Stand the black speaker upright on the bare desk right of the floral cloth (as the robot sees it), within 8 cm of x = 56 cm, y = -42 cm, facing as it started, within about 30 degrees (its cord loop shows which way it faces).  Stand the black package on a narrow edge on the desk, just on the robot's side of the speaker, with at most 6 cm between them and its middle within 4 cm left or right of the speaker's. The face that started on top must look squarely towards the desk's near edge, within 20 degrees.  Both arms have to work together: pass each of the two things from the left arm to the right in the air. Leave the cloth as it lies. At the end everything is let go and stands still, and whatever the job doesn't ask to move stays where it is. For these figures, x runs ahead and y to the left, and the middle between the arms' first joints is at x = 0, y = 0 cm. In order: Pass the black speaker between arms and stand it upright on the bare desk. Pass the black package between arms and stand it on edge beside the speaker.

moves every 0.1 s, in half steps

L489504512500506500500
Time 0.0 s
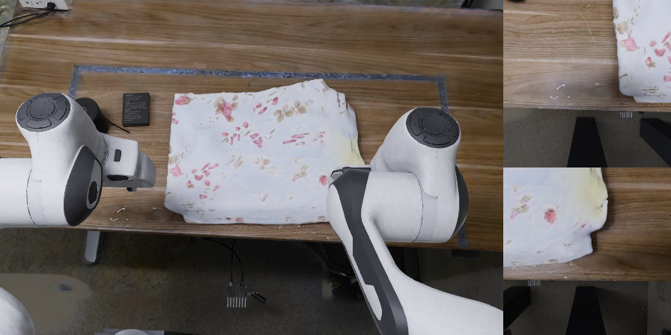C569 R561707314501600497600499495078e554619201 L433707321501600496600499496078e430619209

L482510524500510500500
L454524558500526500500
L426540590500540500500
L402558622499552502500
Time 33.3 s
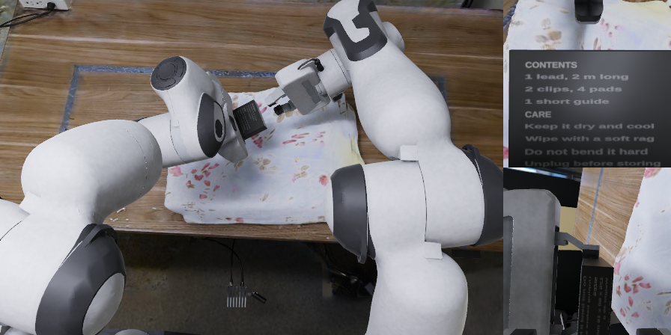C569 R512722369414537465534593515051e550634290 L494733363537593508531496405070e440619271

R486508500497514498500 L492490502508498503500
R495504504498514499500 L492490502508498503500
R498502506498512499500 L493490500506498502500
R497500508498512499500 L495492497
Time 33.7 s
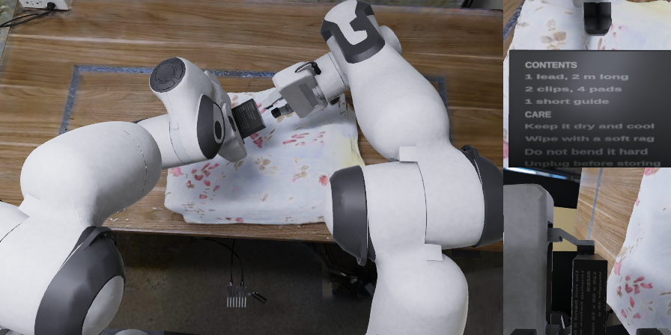C569 R511722369414537466534593514051e550634289 L493732364536593511532499405070e440618270

R497500508498512499500 L498494496
R497502508498512499500
R498502506498510499500
R499502502498506499500
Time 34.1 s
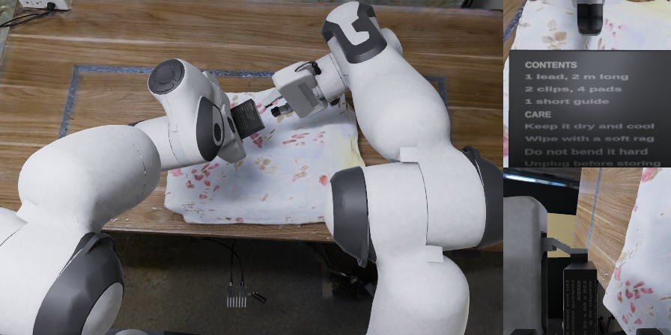C569 R511722369412537469535593512051e550634288 L492731363535593512532500405070e440618269

L503502502
L503502502
L503502502
L503502502
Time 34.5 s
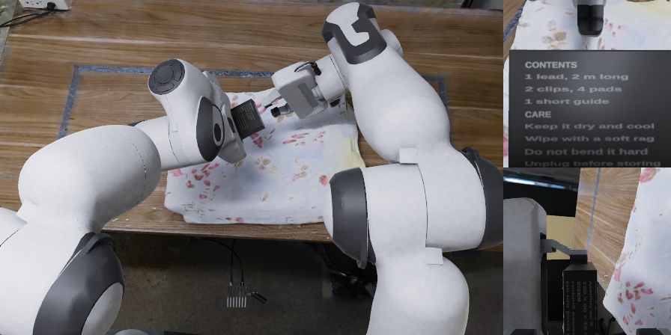C569 R511722369412537470535593512051e549633288 L493731363535593512532500405070e440618269

L502502504
L501502503
L501502503
R494502501 L502502504
R489504498 L501502503
R477508494 L501502503
R466512489 L501502503
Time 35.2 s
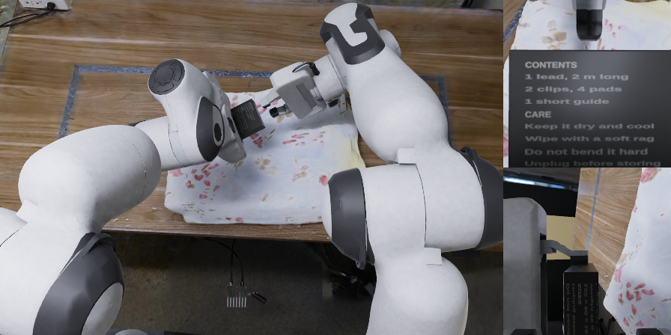C569 R509723369412537470535593512051e549633288 L493731363536593512532500405070e440618269

R460516488 L501502503
R458516487 L501502503
R464512486 L501502503
R472510488 L501502503
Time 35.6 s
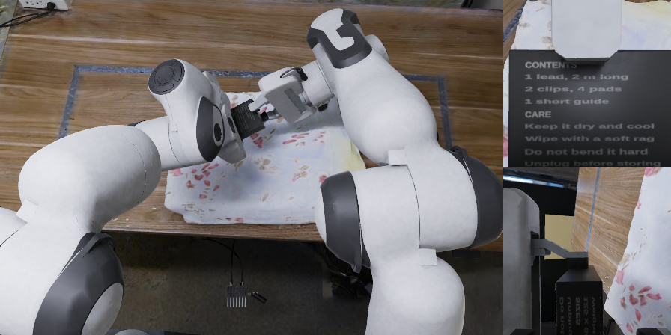C569 R504725367412537470536593511051e547633288 L493731363536593512532500405070e440618269

R481506492 L501502503
R487502494 L501502503
R493500496 L501502503
R495498497 L501502503
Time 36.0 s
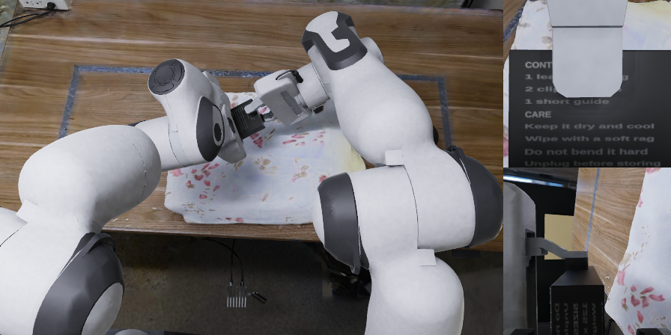C569 R502726367412537470536593511051e546633288 L493731363536593512532500405070e440618269

R497498498 L501502503
R497498498 L501502503
R497498498 L502502504
hold
hold
